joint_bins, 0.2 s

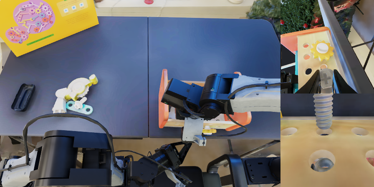R joints 66 99 69 -53 20 -112, 188 -120 72, 37 -4 -93, 7 100 -2, 32. L joints -90 135 50 79 -29 102, 81 -109 36, 48 -87 -10, 18 21 -96, 19. Camera -71 52 670, 48 -3 -88, -4 -100 1

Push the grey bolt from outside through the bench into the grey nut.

128 128 128 128 128 128 55 129 127 128 127 129 128 0
